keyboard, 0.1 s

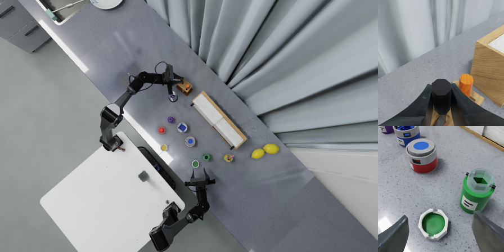R 56 1203 -144, -7 55 83, 100 -1 9, 56. L -45 1149 380, 90 42 8, 8 2 -100, 16. Camera 1299, 0 100 10, 100 0 0

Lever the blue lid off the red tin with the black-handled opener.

R> x1 L> f4 x15
